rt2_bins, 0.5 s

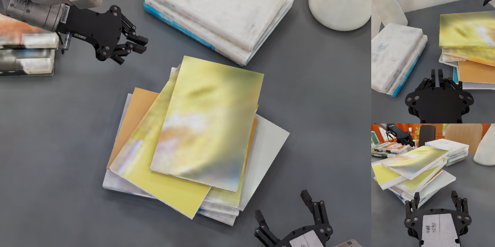R 306 -76 92, 67 72 -19, 73 -68 -1, 70. L 463 242 113, 26 -84 -47, -96 -25 -10, 7. Camera 120 3 801, 33 15 -93, 41 -91 0

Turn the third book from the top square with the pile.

0 122 134 127 128 125 131 0 132 121 124 127 127 118 255
